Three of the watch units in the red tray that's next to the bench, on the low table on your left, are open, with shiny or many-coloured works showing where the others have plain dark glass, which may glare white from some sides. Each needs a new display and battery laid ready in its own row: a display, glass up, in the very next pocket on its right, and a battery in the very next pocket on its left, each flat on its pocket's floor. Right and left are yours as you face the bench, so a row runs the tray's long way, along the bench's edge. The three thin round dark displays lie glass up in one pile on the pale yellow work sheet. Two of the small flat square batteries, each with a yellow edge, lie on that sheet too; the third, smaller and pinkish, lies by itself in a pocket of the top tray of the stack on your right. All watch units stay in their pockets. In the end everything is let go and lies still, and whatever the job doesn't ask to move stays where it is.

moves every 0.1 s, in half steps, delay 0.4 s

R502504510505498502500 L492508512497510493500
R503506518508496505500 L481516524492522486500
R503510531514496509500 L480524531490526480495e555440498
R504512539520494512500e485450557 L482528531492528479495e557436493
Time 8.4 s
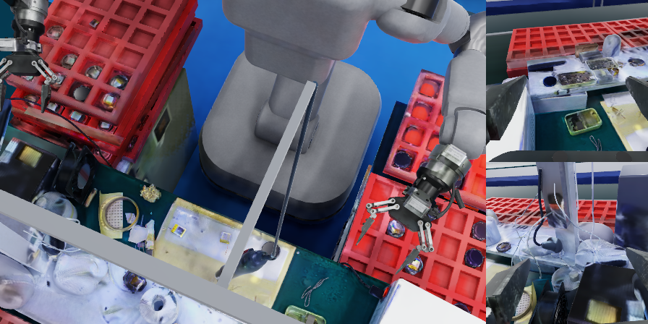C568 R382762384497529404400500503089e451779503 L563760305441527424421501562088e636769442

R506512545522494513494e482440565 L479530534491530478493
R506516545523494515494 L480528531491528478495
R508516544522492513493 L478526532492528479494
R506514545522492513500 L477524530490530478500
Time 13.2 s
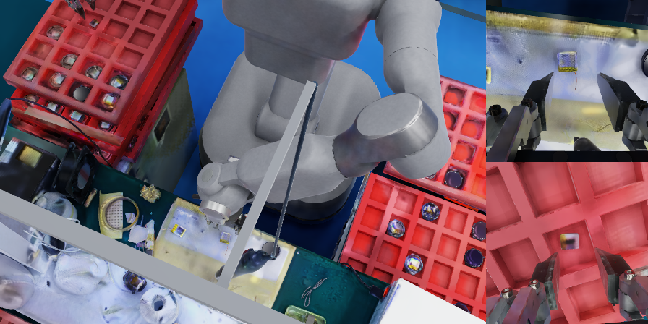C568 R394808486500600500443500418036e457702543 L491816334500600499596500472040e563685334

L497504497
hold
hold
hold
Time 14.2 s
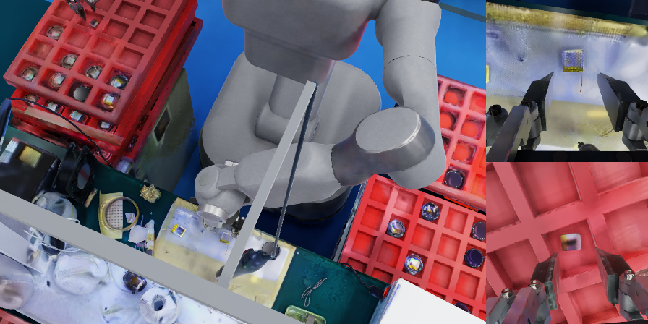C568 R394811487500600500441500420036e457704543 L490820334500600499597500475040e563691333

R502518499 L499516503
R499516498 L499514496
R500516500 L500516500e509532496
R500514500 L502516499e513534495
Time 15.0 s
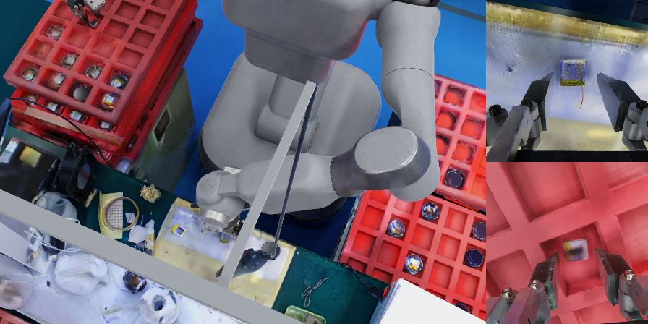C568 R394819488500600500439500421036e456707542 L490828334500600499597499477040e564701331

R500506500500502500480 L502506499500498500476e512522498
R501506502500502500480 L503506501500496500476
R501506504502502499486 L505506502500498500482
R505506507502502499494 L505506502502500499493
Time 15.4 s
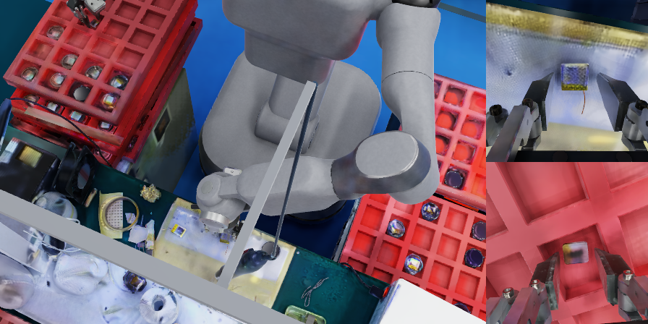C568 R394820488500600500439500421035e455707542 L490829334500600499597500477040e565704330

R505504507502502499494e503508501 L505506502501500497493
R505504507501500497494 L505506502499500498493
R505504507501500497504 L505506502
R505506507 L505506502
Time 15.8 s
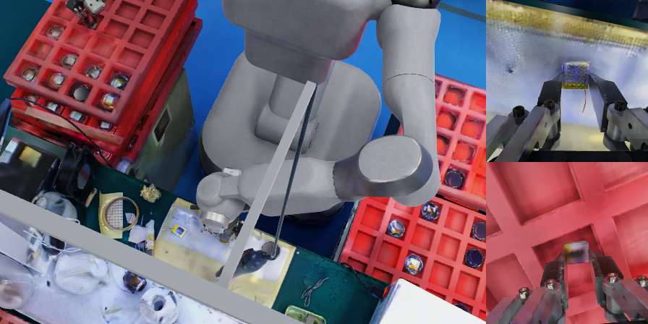C568 R393820487499600499439499421022e455708542 L489830334499600499598500479024e566706330

R505504507 L505506502
R505504507 L505506502
R505504507 L505506502
R505504507 L505506502
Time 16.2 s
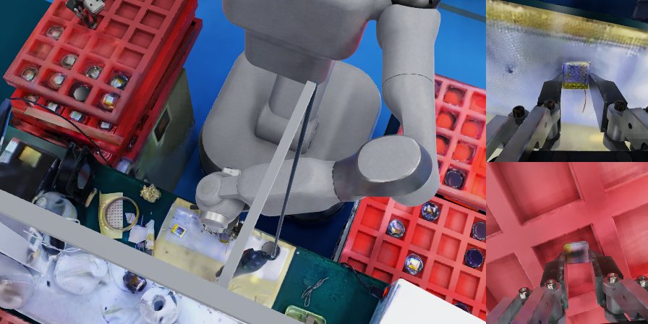C568 R393820487499600499439499421022e455709542 L489830334500600499598500478024e566706330

R505504507 L505506502
R505504507 L505506502
R505504507 L505506502
R505504507 L505506502
R505504507 L505506502
R505504507 L505506502
R505504507 L505506502
R505484507 L507492502
R505464507 L507478502
R510442492 L517460504
R516430475501498502500 L521446505
R528452455501492502500 L530460510e548484497
R538478443501488502500 L535476514501498502490e549494498
R543492439500488500500 L541488518
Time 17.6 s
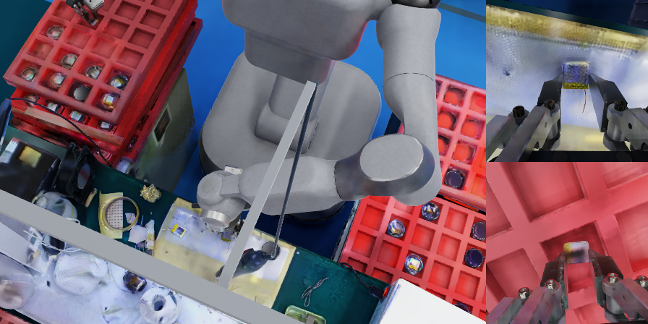C568 R394816488501600500438500421022e456707543 L491828335501600499598499478024e568705330

R544494440500486500500 L547494516
R545498440502486499500 L552498512500498500490
R547500439501488497500e461492487 L556502513
R547500437499486498500e458494486 L555504509498498501504
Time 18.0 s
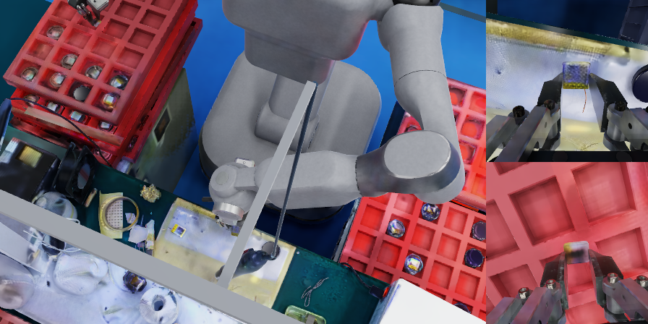C568 R400808479500600500442500418022e457705543 L498821336500600500598500479024e576702330

R547500439500486500500 L554504507
R547500437500488500500 L555506509499498498490
R547502437499486498500 L554506507
R545502438500486500500 L553508505500498500490
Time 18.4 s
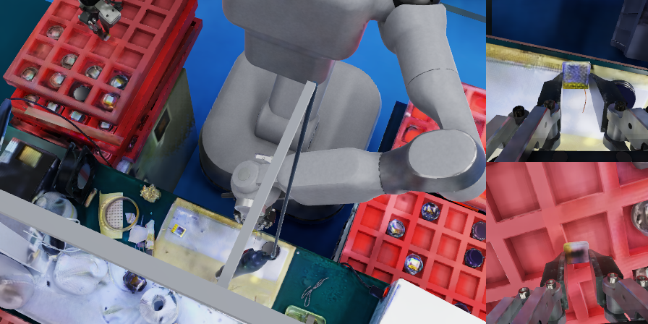C568 R408808467500600500449500414022e451705541 L508822339500600500598500481024e585700330

R545502440500486500500 L555508504
R549502438501486497500 L555508504500496500490
R547502439502486499500 L555508504500496500504
R547502437500486500500 L555508503500498500490
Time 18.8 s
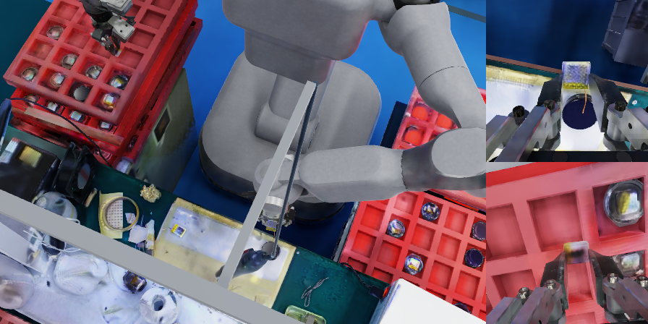C568 R417808453499600500457500410022e440706536 L520824340500600500598499482024e596700332

R547504439499486498500 L555508503500498500493
R545504438499486498500 L553508503500498500493
R547504437500486500500e419498418 L553510505500498500493
R547504439500486500500 L553510503
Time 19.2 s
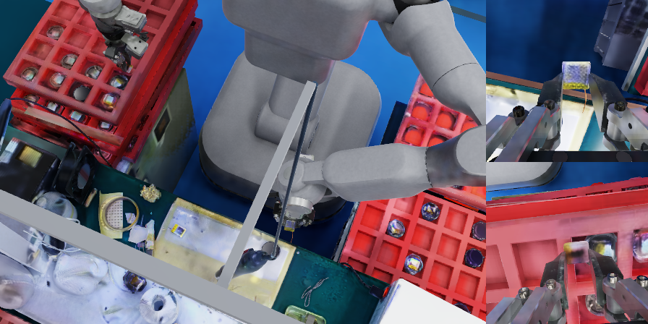C568 R425809442500600500464500407022e428708528 L530826341500600500599500484024e604700334

R549504443502486499500 L555510503500498500490
R546504442502486499500 L555508503
R545504438500486500500 L555508503500496500490
R543504439500488500500 L553510503
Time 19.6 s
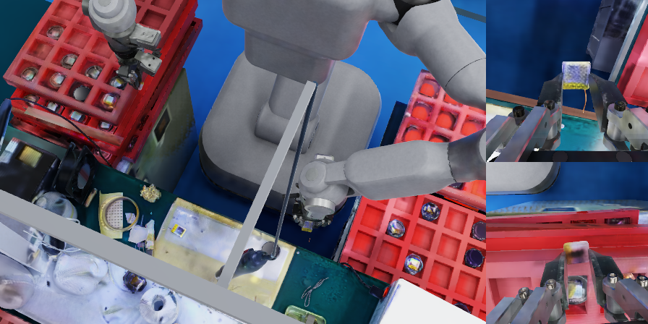C568 R433809430499600500471500404022e412709514 L541828341500600500599500485024e614700338

R542506441500486500500 L552510501
R541506439500486500500 L555510503
R541506439500484494500 L555510503498496501490
R522504462499492498500 L533504502498496501504
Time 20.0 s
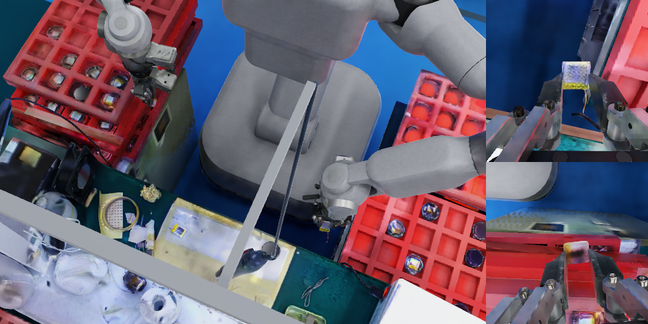C568 R442810418500600500480500402022e400708493 L552831342500600500599500487024e624701343

R506502487 L509500501500500500490e503492503
L496496495500500500493e494492496
L499496496500500500494
L500498496498500501493
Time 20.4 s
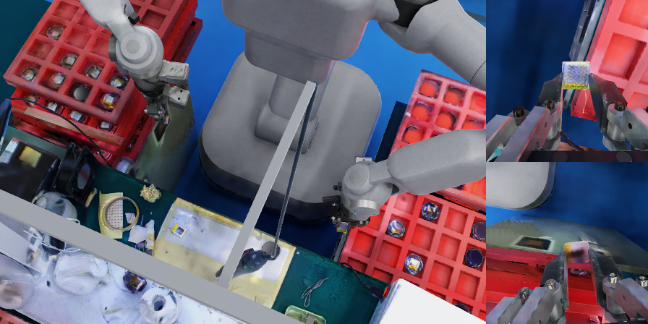C568 R450811406502600500490500401022e394708474 L564833343501600500599499489024e632701349

L498498494
hold
hold
hold
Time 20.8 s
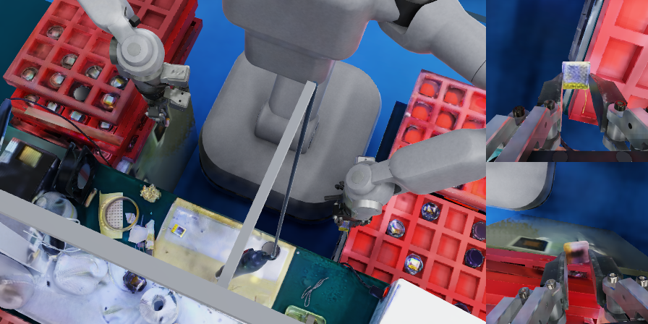C568 R450811406502600500490500401022e393708472 L564833343500600500599500488024e633701350

hold
R511502485499496498500 L513502501
R520506469499492498500 L524504501
R528508451497488499500 L539508502
R533510440497486499500 L546510502500498500490
R533510440499488498500 L548512503
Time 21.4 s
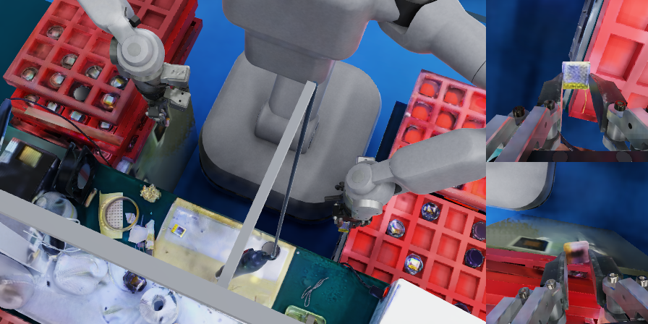C568 R451812405503600500490500400022e393708469 L564833342500600499599500488024e635701351

R533510440499488498500 L549512505502496499490
R536508437497486499500 L555512503
R535506440497486499500 L554512501
R535506440500488500500e518488412 L554512501499496498490
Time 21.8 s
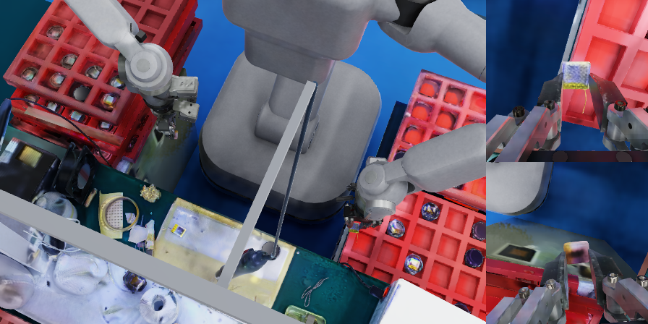C568 R456813396504600499498499400022e392709457 L571835342500600499599500489024e640702356

R536506437501488502500e525484403 L555514503500496500504
R531504437500488504500 L553514503500496500490
R532504438499490503500 L554512501500496500493
R535504435501490502500 L556512500500498500493
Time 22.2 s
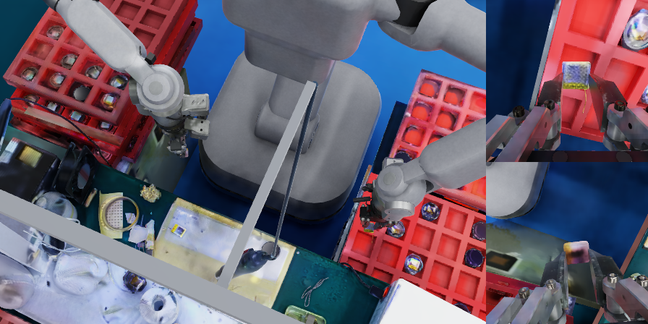C568 R463815385505600499507498400022e394710440 L581837343500600500600500490024e647703364

R535504441501490502500 L554512501500496500493
R536502439501488502500e540486425 L555512503
R538502438501488502500e546482424 L556514500
R531502435500490504500 L554514501
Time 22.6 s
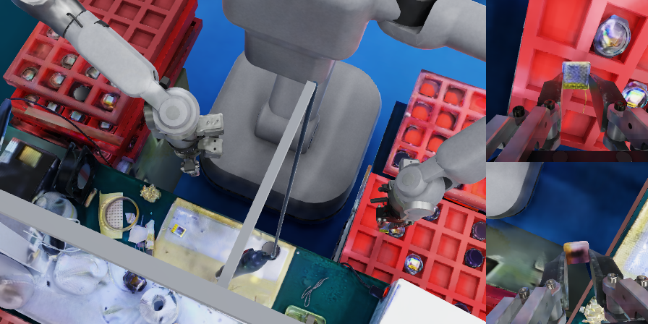C568 R470816372504600499515498401022e400708423 L592839344500600499600500492024e654706375

R530504439500490504500 L554514501499496498490
R534504438501488502500 L554514501
R533502440501490502500 L551514500500496500490
R518502463 L532508500
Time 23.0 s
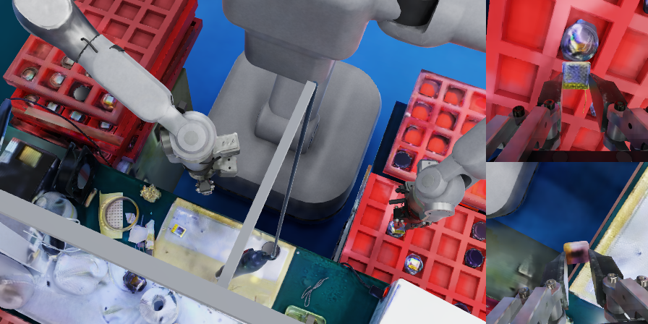C568 R478816360503600500522499403022e408707409 L602842344500600500600500493024e660710387

R515504473501496502500e528488472 L530510501
R515506473e530486471 L533514502
R513504467499494503500 L538518505
R509504473 L532514505e500490500
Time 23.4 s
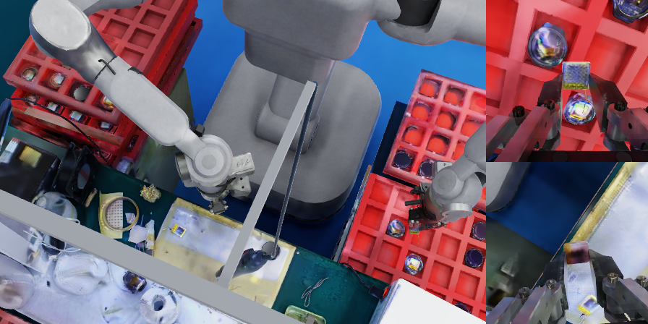C568 R484817349501600500529500404022e416707398 L612844344500600499600500495024e662713395

R506504483 L523510504502498499504e500488496
R502508489 L516510502501498497490
R503510492 L509510501500500500493
R503512492 L508512505500500500493
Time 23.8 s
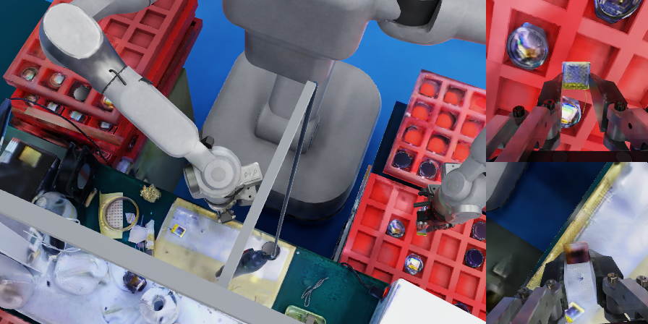C568 R488818344500600500532500405022e421705393 L617846344500600499600500495024e663714398

R503512490 L513512506502500499493
R503512490e513498489 L510512505e496490484
R503510492e512494491 L510508503e496488484
R499504496 L508504503
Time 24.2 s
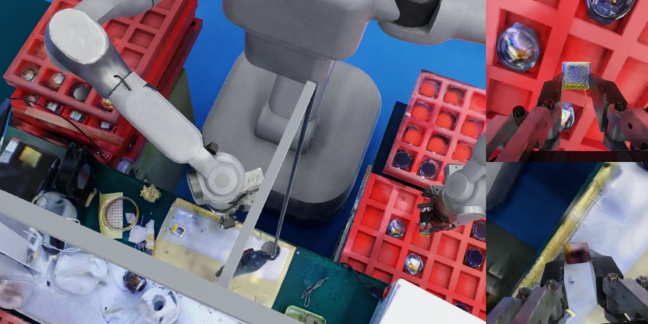C568 R489820342500600500532500405022e423706391 L619848344500600499600500496024e663712397

R497500497 L503502503
R497498497 L503502501
hold
hold
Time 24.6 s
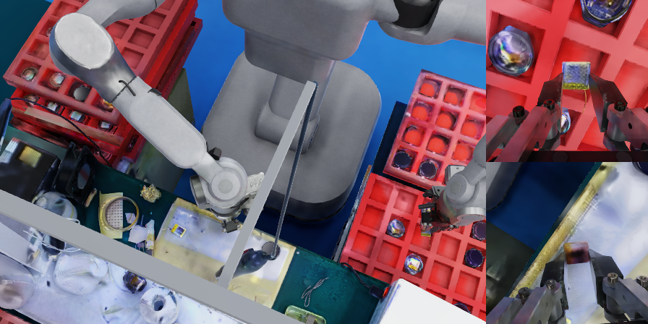C568 R490822341500600500532500405022e425706389 L620850344500600499600500496024e662711395

hold
hold
hold
R500512500 L502514499
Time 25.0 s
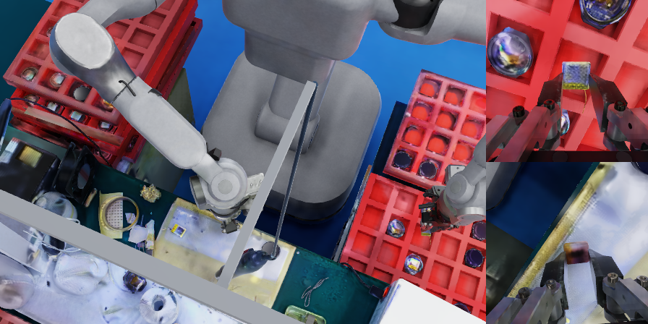C568 R490822340500600500532500405022e426706389 L620850345500600500600500496024e662711394

R500522500 L506526498
R501528502 L507530502
R501524502 L508526503
R501520502 L504520505
R500514500 L504514505
R500512500 L502514506
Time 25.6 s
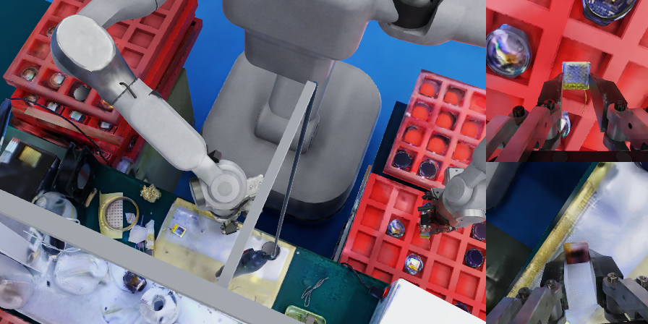C568 R490824340500600500532500405022e426708389 L621854344500600499600500496024e661710390

R500510500 L501514504
R500510500 L502516506
R500508500 L503512503
R500506500e505494496 L504510505
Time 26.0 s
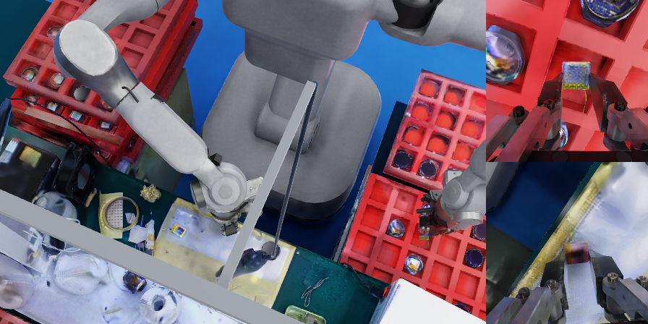C568 R490827340500600500532500405022e426709389 L621856344500600499600500496024e659710385

R500504500500498500514e505492496 L503506503499498498514
R497502499500498500510 L501502504500500500507
R499500498500500500507 L500500504500500500505
L500500504
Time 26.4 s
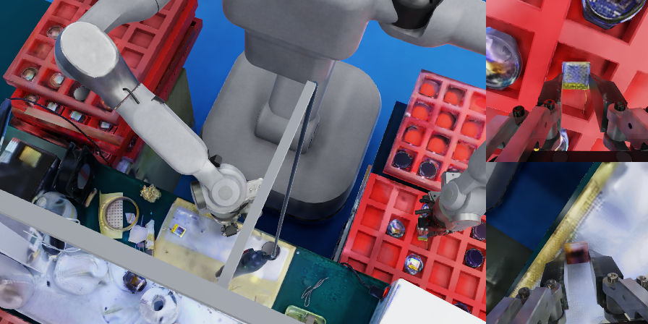C568 R490828340500600500532500405022e427710388 L621859344500600499600500496024e658709382

L499500503
L499500503
hold
hold
